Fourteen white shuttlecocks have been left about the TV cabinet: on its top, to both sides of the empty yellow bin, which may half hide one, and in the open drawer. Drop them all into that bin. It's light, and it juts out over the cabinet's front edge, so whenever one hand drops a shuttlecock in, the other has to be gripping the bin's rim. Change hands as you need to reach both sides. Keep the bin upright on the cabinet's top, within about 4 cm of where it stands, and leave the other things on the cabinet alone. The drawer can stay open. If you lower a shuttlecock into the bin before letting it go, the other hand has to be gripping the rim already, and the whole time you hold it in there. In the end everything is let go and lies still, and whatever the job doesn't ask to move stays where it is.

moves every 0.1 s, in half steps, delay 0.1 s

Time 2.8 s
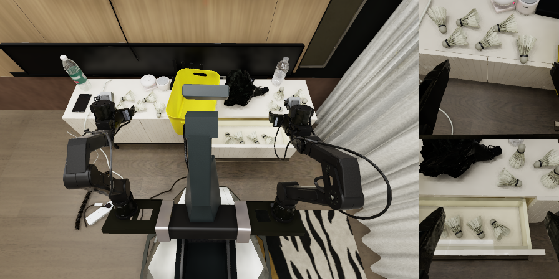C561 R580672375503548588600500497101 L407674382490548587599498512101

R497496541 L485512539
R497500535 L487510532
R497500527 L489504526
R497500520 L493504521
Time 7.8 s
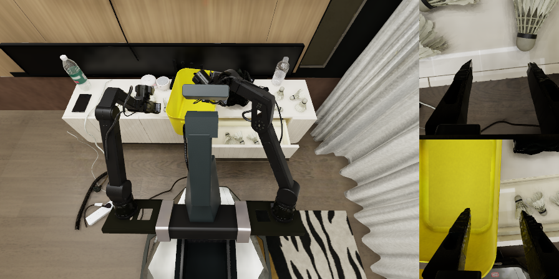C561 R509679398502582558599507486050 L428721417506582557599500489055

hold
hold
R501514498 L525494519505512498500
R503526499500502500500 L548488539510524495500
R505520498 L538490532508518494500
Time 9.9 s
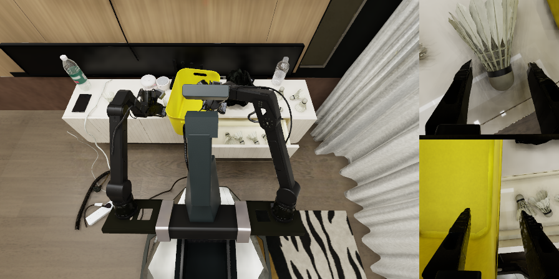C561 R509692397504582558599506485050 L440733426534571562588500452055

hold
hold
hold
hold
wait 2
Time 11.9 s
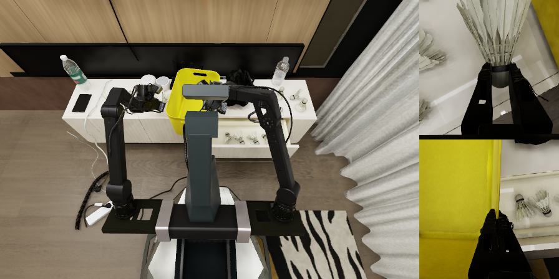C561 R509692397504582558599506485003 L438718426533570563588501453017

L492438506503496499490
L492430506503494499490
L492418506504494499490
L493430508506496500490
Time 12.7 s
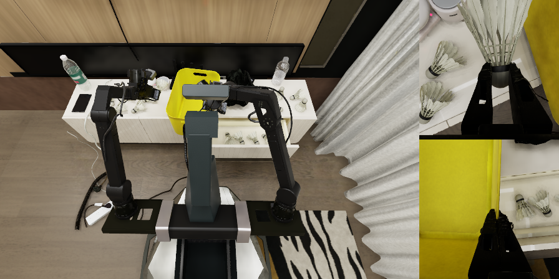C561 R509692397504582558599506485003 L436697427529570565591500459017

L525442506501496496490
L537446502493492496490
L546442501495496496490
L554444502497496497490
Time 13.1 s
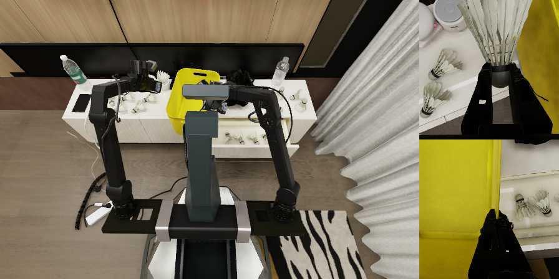C561 R509692397504582558599506485003 L441686428528570566593498463017

L562456498493496496490
L570466494491498495490
L564474492492500497490
L565480488492500499490
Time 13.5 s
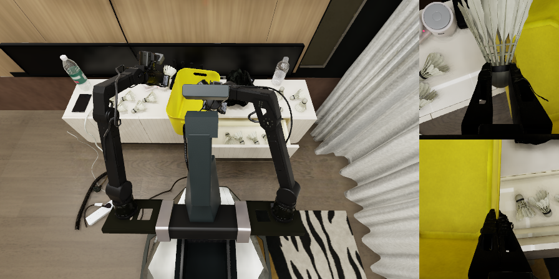C561 R509692397504582558599506485003 L452679428527572563594494466017

L566482486492500497490
L546488490
L537492489
L534494488497500501490
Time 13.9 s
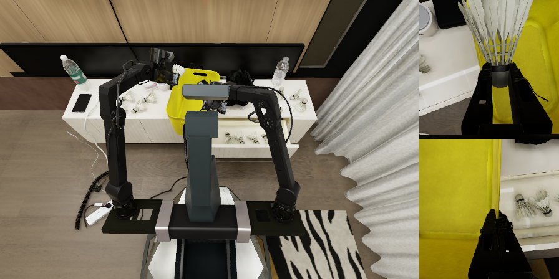C561 R509692397504582558599506485003 L462676426528574561594492466017

L541494484
L535496489496500501490
L527496490
L522494493
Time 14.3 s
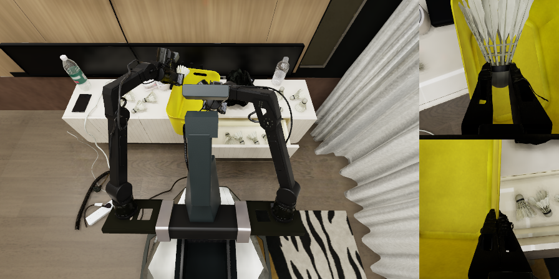C561 R509692397504582558599506485003 L468675424527576559594492467017

L517496493
L516496495
L517498493
L517498493497500501490
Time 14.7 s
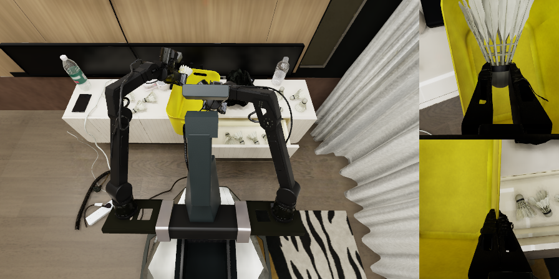C561 R509692397504582558599506485003 L471675423527576559594492467017

L513498494
L508496496
hold
hold
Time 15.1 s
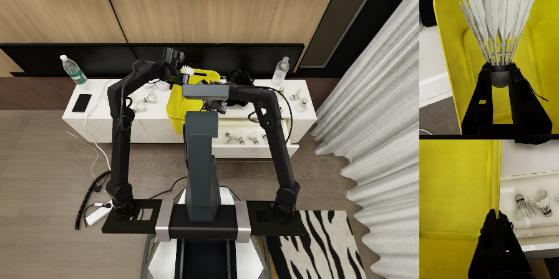C561 R509692397504582558599506485003 L473675423527577558594492467017

hold
hold
hold
hold
hold
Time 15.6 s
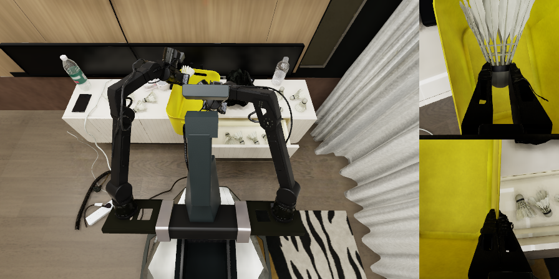C561 R509692397504582558599506485003 L473675422527577558594492467017

L487500502500500500538
L476502502498500499538
L449506506495494502530
L427506509496488505510
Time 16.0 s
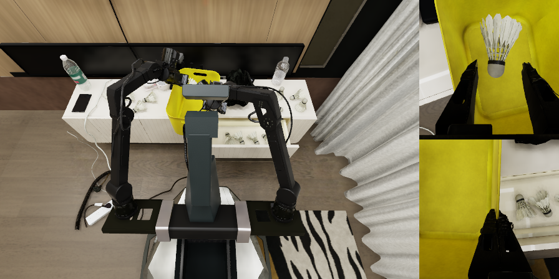C561 R509692397504582558599506485003 L471676422527578557594492467048

L419506508496486505500
L422510507494486504500
L423514510494486504500
L425518508492484504500
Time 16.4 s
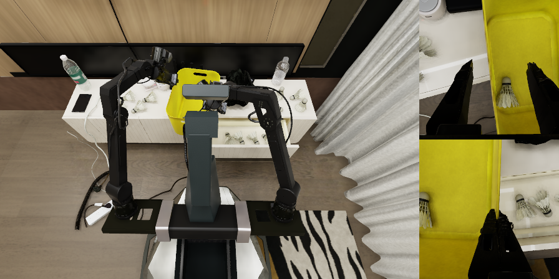C561 R509692397504582558599506485003 L455678424518581556597494477054

L425520508492482504500
L425520510495482502500
L425522510495484502500
L424522512497482503500
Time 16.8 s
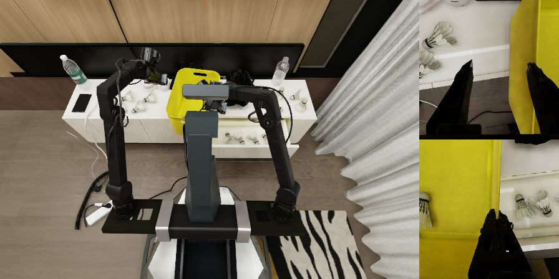C561 R509692397504582558599506485003 L443682426511583554599495487054

L425522515497482503500
L429524516497482503500
L429528516497482503500
L429534516497482501500
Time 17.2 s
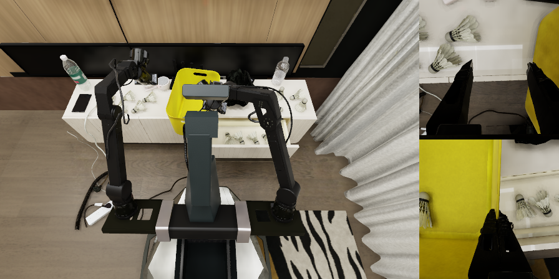C561 R509692397504582558599506485003 L427686428502585553600497500054

L429532516497482501500
L429532516497484501500
L429532516499484502500
L428530518499482502500
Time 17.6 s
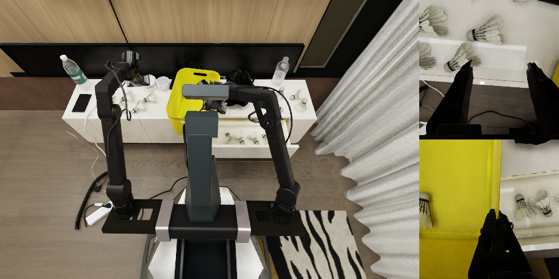C561 R509692397504582558599506485003 L414692431495586551599498512054

L429530516499484502500
L429534516499486502500
L428532513501484503500
L428530513504484501500
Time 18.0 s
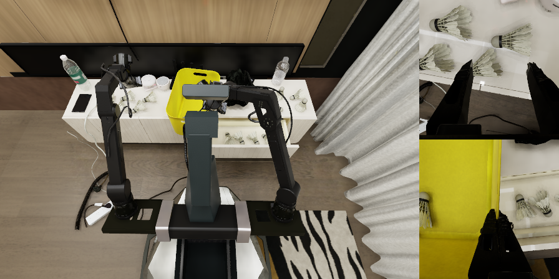C561 R509692397504582558599506485003 L403698434490586550598499521054

L428530512502486501500
L430534508499486502500
L430536508501486503500
L430534508504488501500
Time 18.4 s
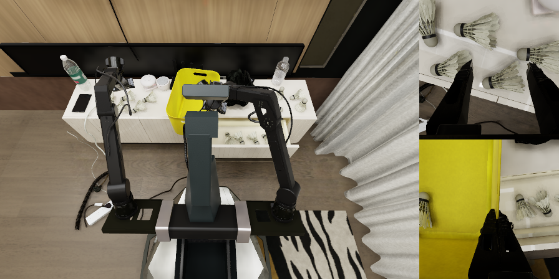C561 R509692397504582558599506485003 L390703436484585549595500531054

L428532507504488501500
L429534503502488501500
L434534503502490501500
L431532504504490501500
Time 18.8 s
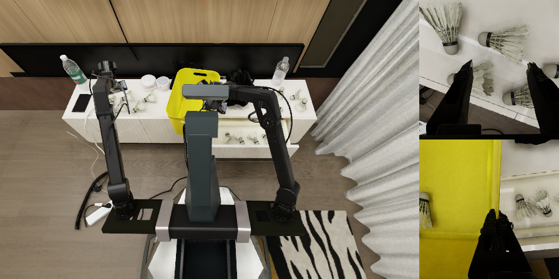C561 R509692397504582558599506485003 L377710436480585549593500538054

L432532502504488501500
L445526500503490503500
L456524500501494503500
L462522500502496501500
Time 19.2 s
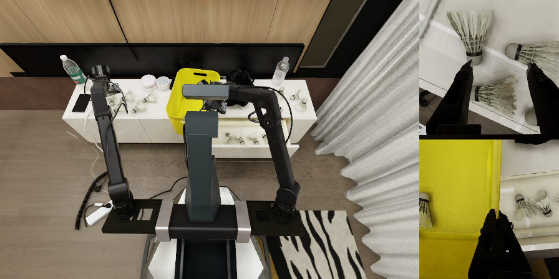C561 R509692397504582558599506485003 L366715437475584549590501544054

L464520500504496501500
L466518499
L475516498502496501500
L481514500
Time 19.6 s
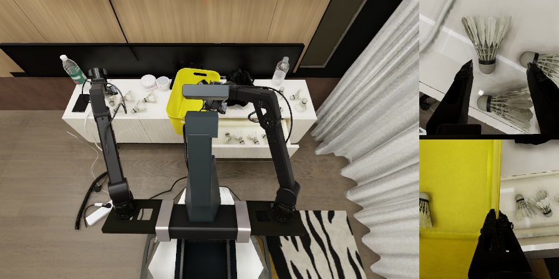C561 R509692397504582558599506485003 L360719437473583549588501547054

L483510501
L484510499
L483508501502498501500
L483508501
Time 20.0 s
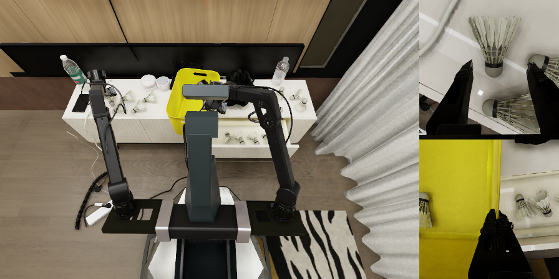C561 R509692397504582558599506485003 L357721436473583549588501548054

L487506502
L489502501
L496500501
hold
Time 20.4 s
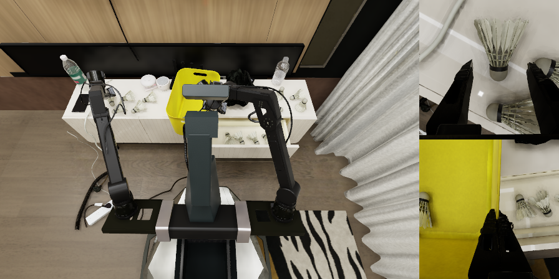C561 R509692397504582558599506485003 L356722436472582549588501548054

hold
hold
hold
hold
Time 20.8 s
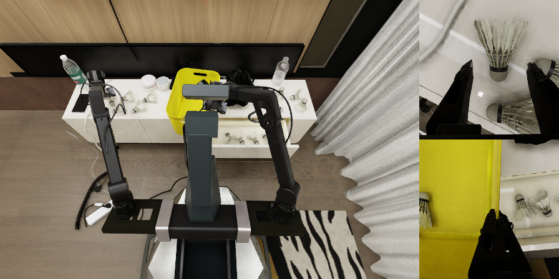C561 R509692397504582558599506485003 L356722437472582550588501548054

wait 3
L501518498504498495500
L501534498505498491500
L501540492503500492500
L500536494502500494500
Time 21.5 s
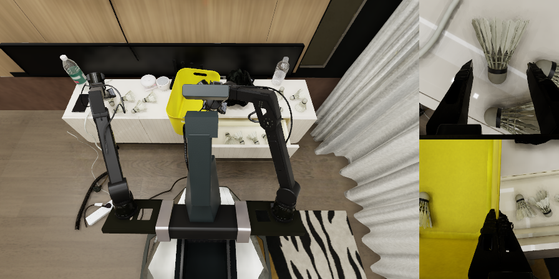C561 R509692397504582558599506485003 L356725437475581552588496548054

L502530494500500494500
L501524496
L501520498501498496500
L501518498
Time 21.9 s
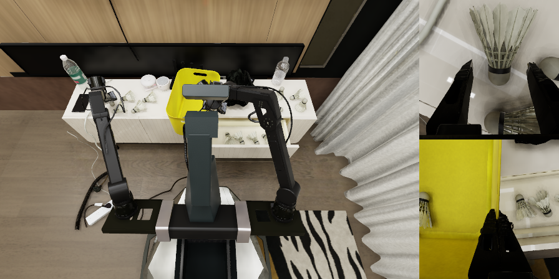C561 R509692397504582558599506485003 L356730436477582553588493548054

L501520496501500496500
L503522497
L501516498
L501510498
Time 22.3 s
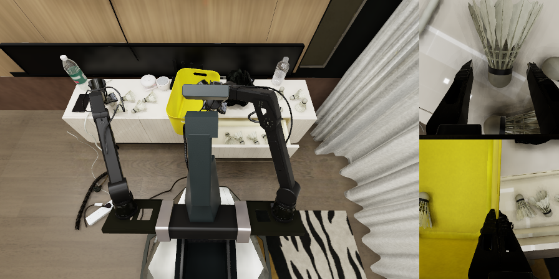C561 R509692397504582558599506485003 L356733436479581554587491548054

L500504500
hold
hold
hold
L500502500501500498460
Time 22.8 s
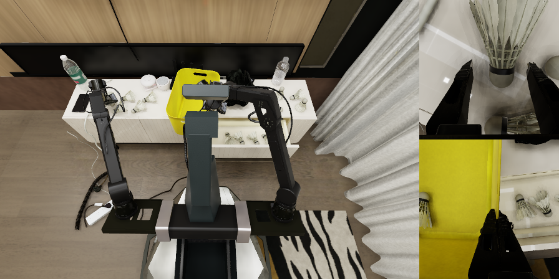C561 R509692397504582558599506485003 L356733436479582554587491548054

L502502501501500498460
L500500500500500500460
L498500499500500500479
L500500500500500500484
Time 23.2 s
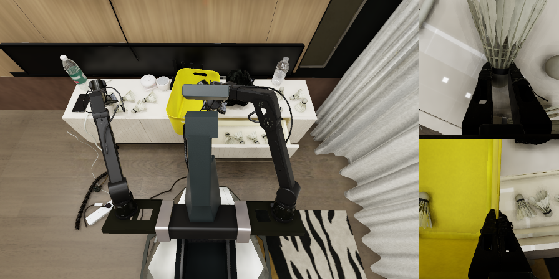C561 R509692397504582558599506485003 L356733436480582554587490548016

L500500500500500500484
L500500500500500500484
L518478504500502500490
L537456510500504500490
L568430517502510501490
L594412528503514503490
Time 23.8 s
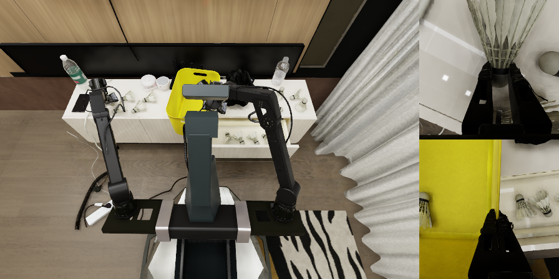C561 R509692397504582558599506485003 L359730436480582553588490547016

L608408524501516503490
L609416516500516500490
L605418508502518501490
L604418504501518503490
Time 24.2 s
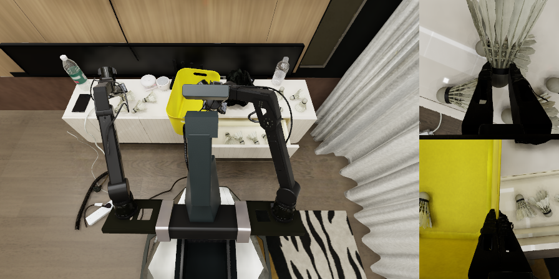C561 R509692397504582558599506485003 L381713440486582556592491537016

L605416496501518503490
L606418492502520501490
L604416485504522501490
L602416480503522503490
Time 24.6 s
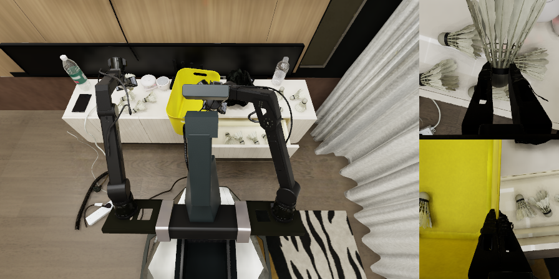C561 R509692397504582558599506485003 L398700439490582557596493527016

L603416472503524503490
L604420468504524501490
L603420463504526501490
L603422459503530503490
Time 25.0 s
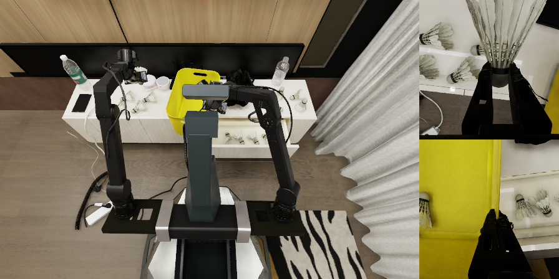C561 R509692397504582558599506485003 L417686434498580560599495511016

L589440467504528501490
L579450474504526499490
L567464476503522503490
L569474483503522503490
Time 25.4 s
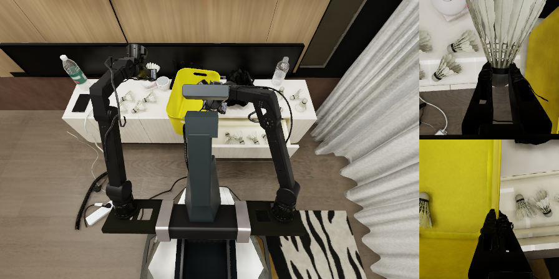C561 R509692397504582558599506485003 L433676428507579561600497493016

L576478488504522501490
L576488494504520501490
L577502499502518501490
L567514502499514502490
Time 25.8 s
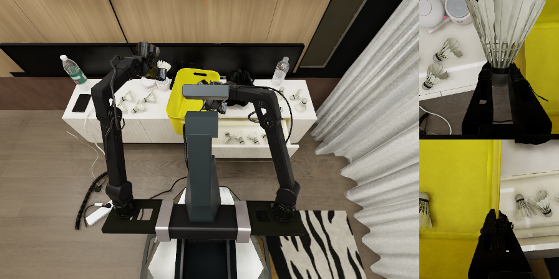C561 R509692397504582558599506485003 L447671427514577562598499480016

L561516502499512502490
L554512502500508500490
L549510500500506500490
L549510500
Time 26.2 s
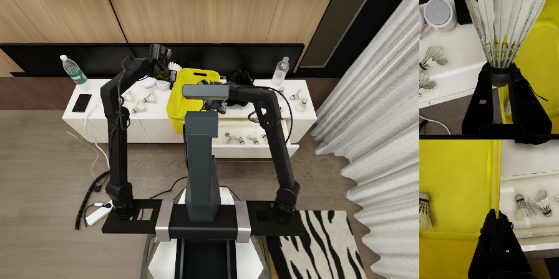C561 R509692397504582558599506485003 L459674428518577561596500473016

L547510497500504500490
L544510496
L533506496
L528502499
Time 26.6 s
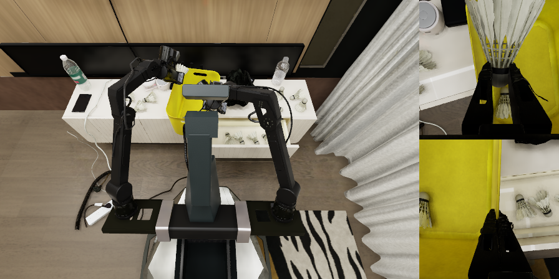C561 R509692397504582558599506485003 L466676427518577561596500471016

L522502499
L520504498
L518504498500502500490
L518504498
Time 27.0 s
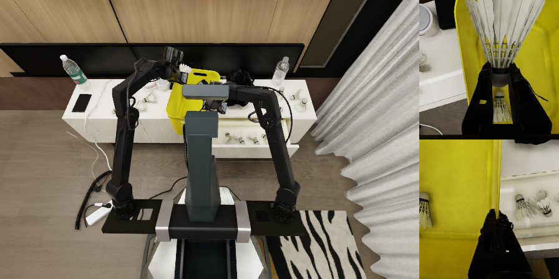C561 R509692397504582558599506485003 L469677428519577561596500471016

L516504497
L513502498
L509500499
L504498499
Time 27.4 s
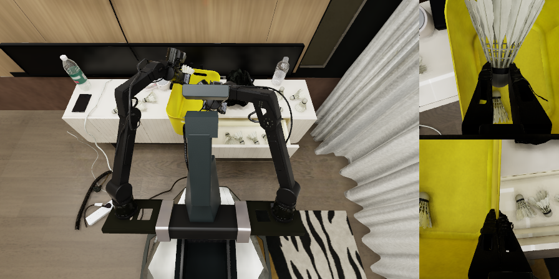C561 R509692397504582558599506485003 L472678427519577561596500470016

hold
hold
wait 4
L488498498500502500539
L475498498499502502539
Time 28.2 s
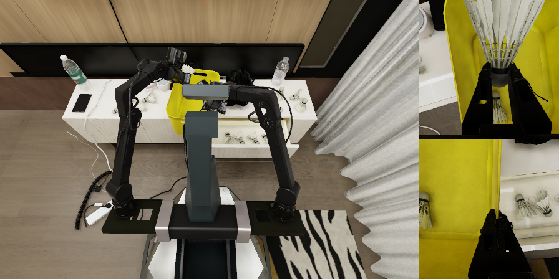C561 R509692397504582558599506485003 L472678427519577561595500470024

L449496495498504506530
L427490498498506506510
L417490497497508508500
L417496495496510511500
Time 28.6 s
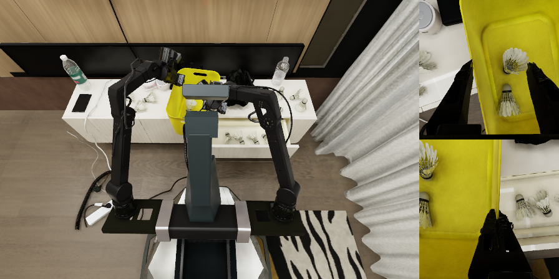C561 R509692397504582558599506485003 L463678426519579559594502466054

L420504494495514513500
L422512494493518515500
L422516494490518516500
L423522497491518514500
